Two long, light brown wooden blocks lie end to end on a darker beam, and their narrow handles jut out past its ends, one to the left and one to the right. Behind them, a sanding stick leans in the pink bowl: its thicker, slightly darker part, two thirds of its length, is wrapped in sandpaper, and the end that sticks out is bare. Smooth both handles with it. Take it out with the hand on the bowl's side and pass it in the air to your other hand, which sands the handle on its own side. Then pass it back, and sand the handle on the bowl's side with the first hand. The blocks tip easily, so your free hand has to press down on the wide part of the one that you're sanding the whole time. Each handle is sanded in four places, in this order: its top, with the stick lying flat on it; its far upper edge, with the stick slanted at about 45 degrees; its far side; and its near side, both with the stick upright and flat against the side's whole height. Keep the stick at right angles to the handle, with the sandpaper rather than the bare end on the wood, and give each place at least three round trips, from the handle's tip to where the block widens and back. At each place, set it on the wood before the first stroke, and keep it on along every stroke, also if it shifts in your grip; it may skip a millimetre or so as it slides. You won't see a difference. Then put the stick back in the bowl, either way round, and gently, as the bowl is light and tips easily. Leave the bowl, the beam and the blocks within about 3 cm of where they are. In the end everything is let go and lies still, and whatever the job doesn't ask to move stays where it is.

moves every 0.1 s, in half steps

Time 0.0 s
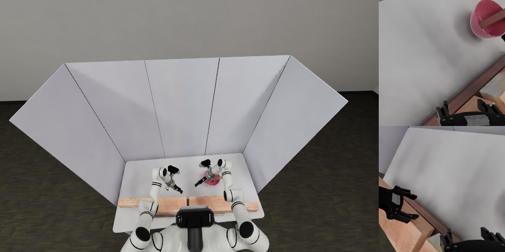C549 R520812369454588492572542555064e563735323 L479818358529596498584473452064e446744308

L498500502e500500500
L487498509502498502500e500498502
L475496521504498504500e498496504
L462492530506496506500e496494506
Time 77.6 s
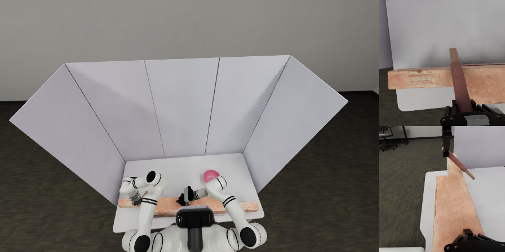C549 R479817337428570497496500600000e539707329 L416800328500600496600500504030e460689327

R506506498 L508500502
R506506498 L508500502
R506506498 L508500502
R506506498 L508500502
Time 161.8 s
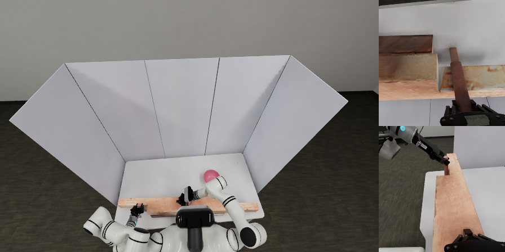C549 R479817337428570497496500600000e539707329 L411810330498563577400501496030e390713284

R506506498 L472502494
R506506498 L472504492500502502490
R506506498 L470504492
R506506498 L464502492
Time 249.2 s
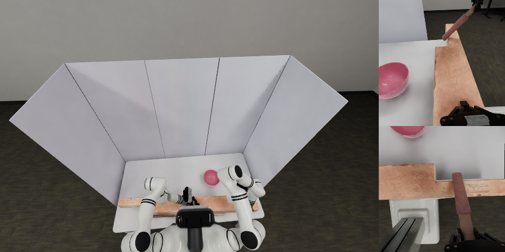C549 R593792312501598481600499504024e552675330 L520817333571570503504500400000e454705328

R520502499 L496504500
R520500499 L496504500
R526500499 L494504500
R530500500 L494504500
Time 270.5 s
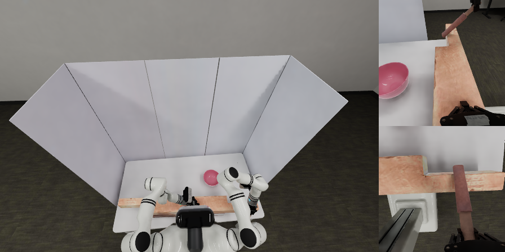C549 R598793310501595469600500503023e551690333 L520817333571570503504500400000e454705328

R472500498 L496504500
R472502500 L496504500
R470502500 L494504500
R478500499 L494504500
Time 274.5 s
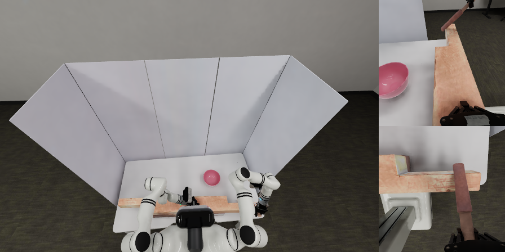C549 R617794310501594467600500504023e568694336 L520817333571570503504500400000e454705328

R522500497 L496504500
R522498497 L496504500
R520498497 L494504500
R518500497e512512499 L494504500
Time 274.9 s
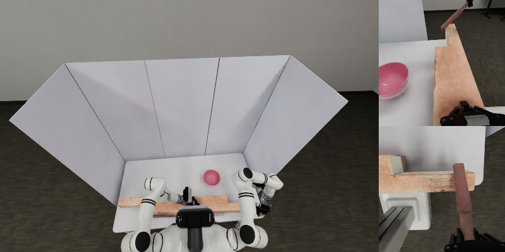C549 R621794311501594467600500504024e571695336 L520817333571570503504500400000e454705328

R516500497e510512499 L496504500
R512502497 L496504500
R512500499 L494504500
R514500499 L494504500
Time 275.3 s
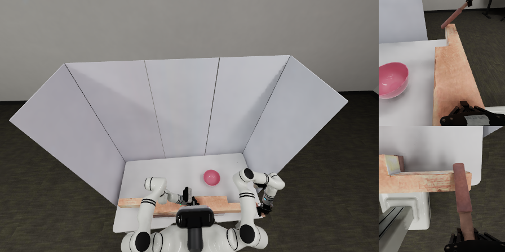C549 R623794311501594467600500504024e573696336 L520817333571570503504500400000e454705328

R512500499 L496504500
R510500497 L496504500
R510500497 L494504500
R510498497 L494504500
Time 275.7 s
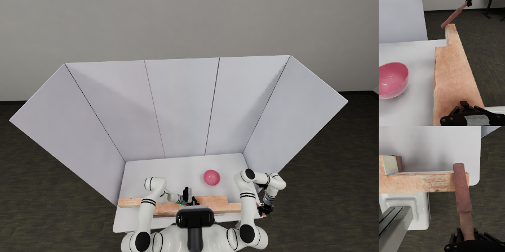C549 R625794311501594467600500504024e575697335 L520817333571570503504500400000e454705328

R510498497 L496504500
R510500499 L496504500
R510500499 L494504500
R508500496 L494504500
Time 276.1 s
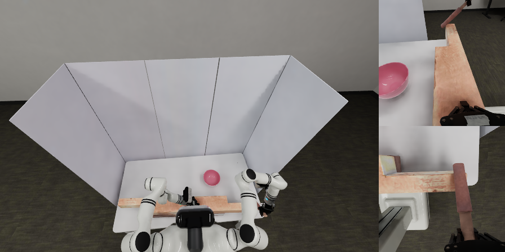C549 R626794311501594467600500504024e576697335 L520817333571570503504500400000e454705328

R508498496 L496504500
R510498499 L496504500
R510500499 L494504500
R510500497 L494504500
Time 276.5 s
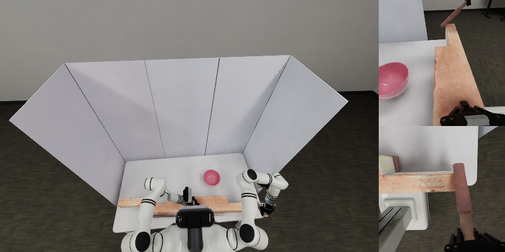C549 R628794311501594467600500504024e577697335 L520817333571570503504500400000e454705328

R508500496 L496504500
R504500496 L496504500
L494504500
L494504500
L496504500
L496504500
L494504500
L494504500
L496504500
L496504500
L494504500
L494504500
L496504500
L496504500
R496500506504506498490 L494504500
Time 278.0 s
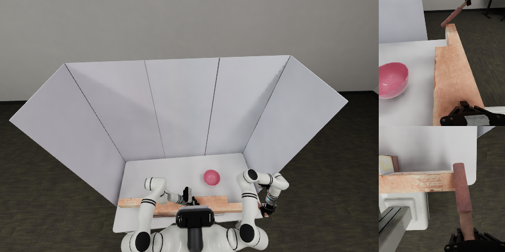C549 R628794310501594467600500502024e578697335 L520817333571570503504500400000e454705328

R491500512510512497490 L494504500
R487500519516514497490 L496504500
R483500521518514497490 L496504500
R481502525520518495490 L494504500
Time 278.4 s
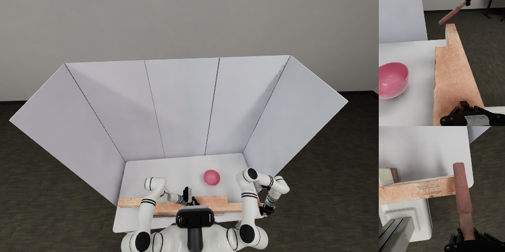C549 R626794312501597476600497491024e577694335 L520817333571570503504500400000e454705328

R476506529524522495490 L494504500
R483504525518516497490 L496504500
R483504523518520499490 L496504500
R478506529524524499490 L494504500
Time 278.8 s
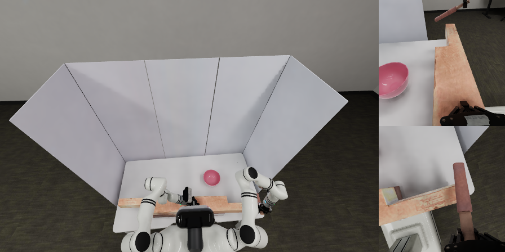C549 R623795315501599487598497478024e576690335 L520817333571570503504500400000e454705328

R485502521518518499490 L494504500
R487502525518520499490 L496504500
R480504529524524501490 L496504500
R485502523518518501490 L494504500
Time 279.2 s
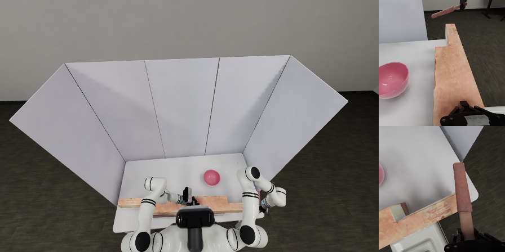C549 R619796319500600503592501461024e577686334 L520817333571570503504500400000e454705328

R489502523516520501490 L494504500
R482504529522526503490 L496504500
R489502521516520503490 L496504500
R491502520518520503490 L494504500
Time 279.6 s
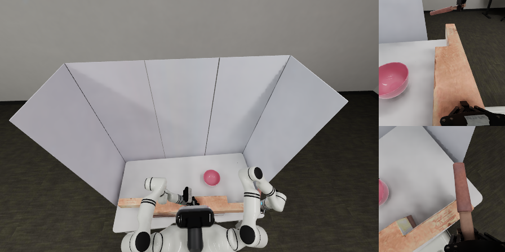C549 R616797323500599514586508449024e580685333 L520817333571570503504500400000e454705328

R482504527524526505490 L494504500
R491500518514520505490 L496504500
R495500520516520505490 L496504500
R488504527522528507490 L494504500
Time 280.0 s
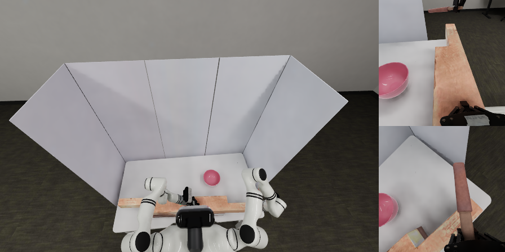C549 R613798326499596527576519437024e585685332 L520817333571570503504500400000e454705328

R489504525524534509490 L494504500
R493502526523532511490 L496504500
R495502524523532513490 L496504500
R497502524521532513490 L494504500
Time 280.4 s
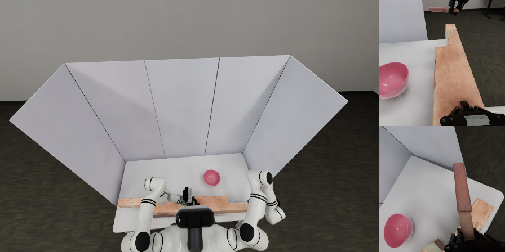C549 R610799332498590543557536426024e593689330 L520817333571570503504500400000e454705328

R499504522521532513490 L494504500
R499504522521532515490 L496504500
R503504518519530517490 L496504500
R505502520519530517490 L494504500
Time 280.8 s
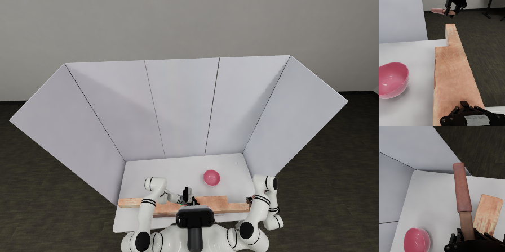C549 R608800336497583556534553422024e601695326 L520817333571570503504500400000e454705328

R507502520519530519490 L494504500
R507502518519528519490 L496504500
R509502519517528519490 L496504500
R507504516517528523490 L494504500
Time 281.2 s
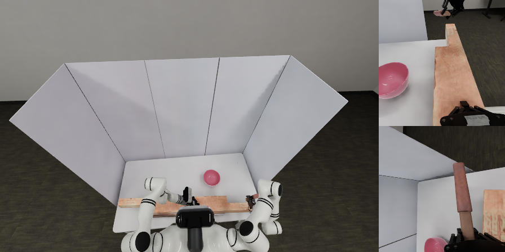C549 R608801340498576565511565425024e607701322 L520817333571570503504500400000e454705328

R507504516517526523490 L496504500
R509506513515524523490 L496504500
R511504515515524525490 L494504500
R511504515515524527490 L494504500
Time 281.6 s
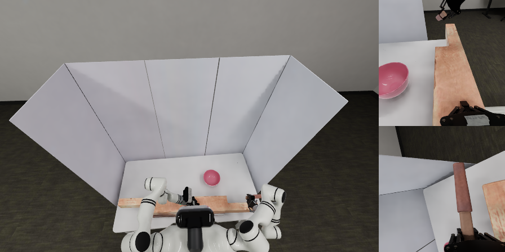C549 R609801344497566575480573435024e612708316 L520817333571570503504500400000e454705328

R511504513515522527490 L496504500
R511504511515522527490 L496504500
R514504509513522527490 L494504500
R514504507510522529490 L494504500
